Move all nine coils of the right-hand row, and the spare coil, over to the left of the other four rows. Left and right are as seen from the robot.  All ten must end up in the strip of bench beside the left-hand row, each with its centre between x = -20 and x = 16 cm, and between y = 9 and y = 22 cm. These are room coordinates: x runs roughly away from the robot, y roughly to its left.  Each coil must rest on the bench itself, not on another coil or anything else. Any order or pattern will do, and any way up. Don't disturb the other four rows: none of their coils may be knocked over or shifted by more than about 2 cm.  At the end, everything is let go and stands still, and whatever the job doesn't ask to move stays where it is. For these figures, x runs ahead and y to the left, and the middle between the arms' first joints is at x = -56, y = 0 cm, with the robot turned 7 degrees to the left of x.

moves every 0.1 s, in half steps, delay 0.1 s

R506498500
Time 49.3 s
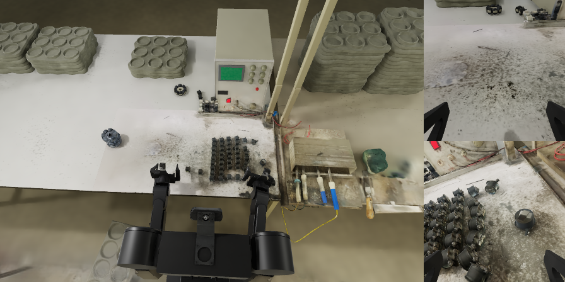C559 R552799381505537593594530483099e546798261 L436796389503533594600502496099e420797269

R510496499
R510496499
R508496500e516498499
R502494498491482490460e554494505
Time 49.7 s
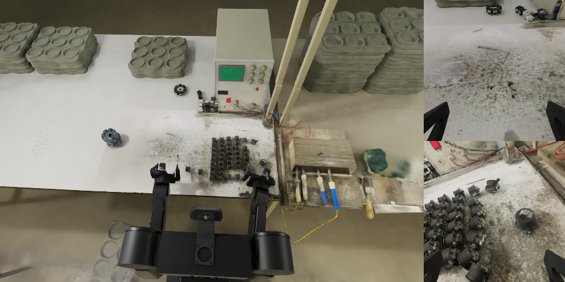C559 R552800381505537593593532482099e549798261 L436796389503533594600502496099e420797269

R494492494481462479460
R496480496481458475468
R494474502481458477488
R486472507483456477500
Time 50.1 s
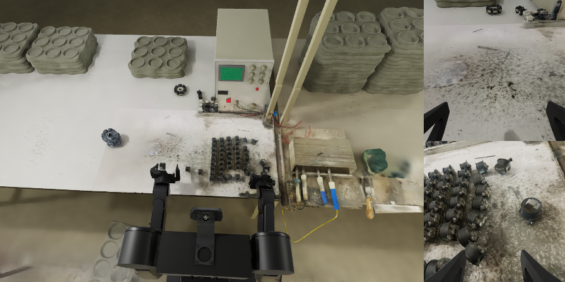C559 R550801379485554583598518506052e564795264 L436796389503533594600502496099e420797269

R488478505483456475500
R490488505481458475500
R490496507479458477500
R492506508477458477500
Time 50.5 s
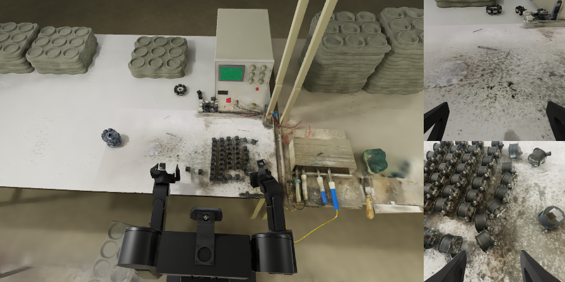C559 R546798378470569566593506536052e579789274 L436796389503533594600502496099e420797269

R498512508477458475500
R499524514481468481500
R499534518485476485500
R493540512490488493500
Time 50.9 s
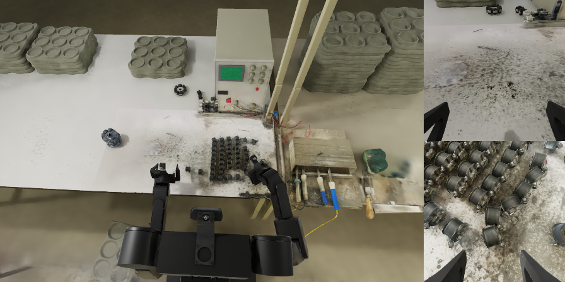C559 R543802380465580549582500558052e587784284 L436796389503533594600502496099e420797269

R495536512494498496500e509490518
R500522508e509492510
R504510504
R510500505
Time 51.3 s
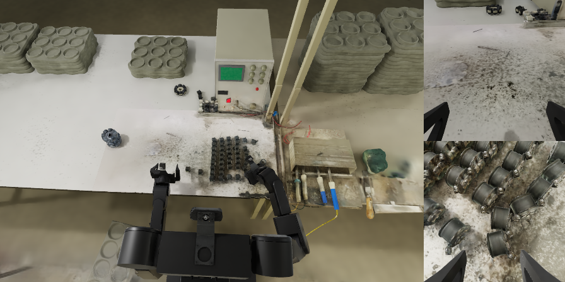C559 R541807380465582546581502559052e588782287 L436796389503533594600502496099e420797269

R508498506
R508498506
R508498506
R506500504
hold
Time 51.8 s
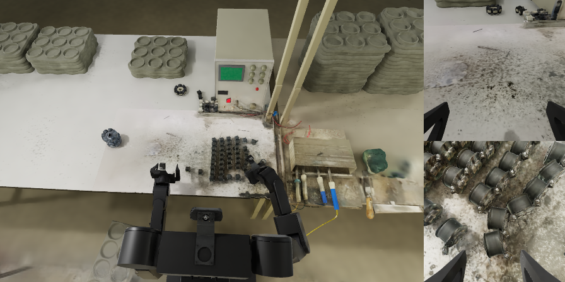C559 R542806381465582546581501559052e588782287 L436796389503533594600502496099e420797269

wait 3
R496514506
R493530510
R488538509
R484538505
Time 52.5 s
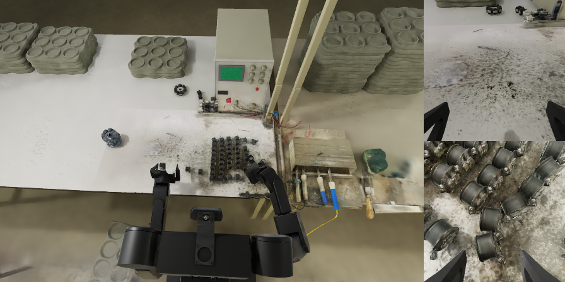C559 R544810382467582547581499558052e588782288 L436796389503533594600502496099e420797269

R482528505
R478520505
R476512503
R480506503
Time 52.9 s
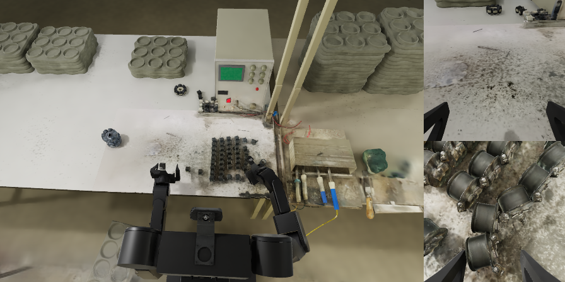C559 R544815383468583546582499558052e588782288 L436796389503533594600502496099e420797269

R480502501500498504460
R480500501500498504460
R480500501500498504473
R480500501500498504482
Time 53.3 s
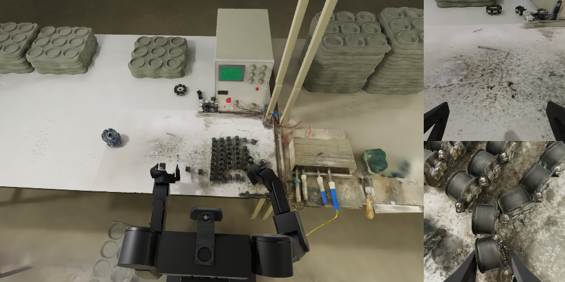C559 R544815384468583546581500558031e587782289 L436796389503533594600502496099e420797269

R484500499500498502482
R492500498500500502482
R502488500
R510476501
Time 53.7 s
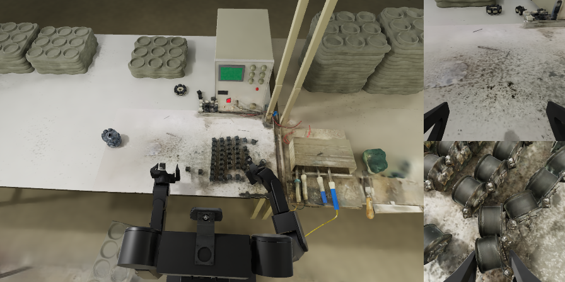C559 R542815384467582546581501558031e587783289 L436796389503533594600502496099e420797269

R516446497
R520418495
R522414501510500499490
R526430503510502497490
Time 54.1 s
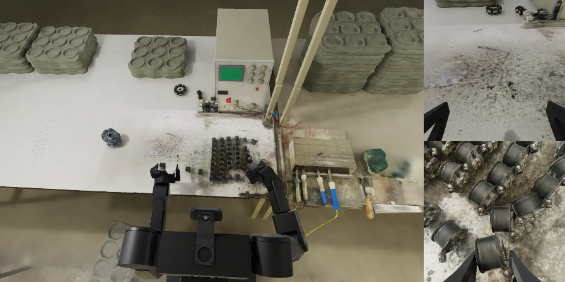C559 R541806382464583544580503560031e587782289 L436796389503533594600502496099e420797269

R520460501506502498490
R514476501e520486501
R516486501e520486501
R518486501
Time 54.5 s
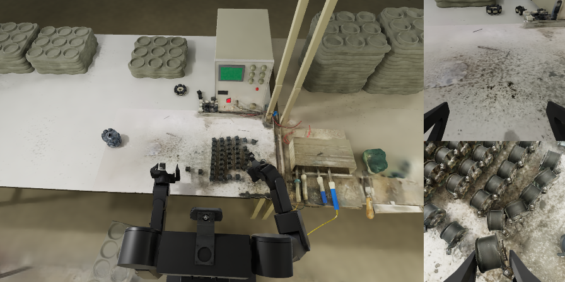C559 R543802382465582545581502559031e589781289 L436796389503533594600502496099e420797269

R510488499
R508488500
R508492500
R506496500
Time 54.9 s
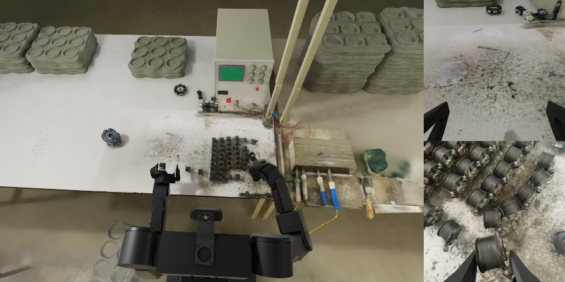C559 R544801382466582546581501559031e590780289 L436796389503533594600502496099e420797269

hold
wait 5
R483498511
R465496520500498500490
R428492542500496500490
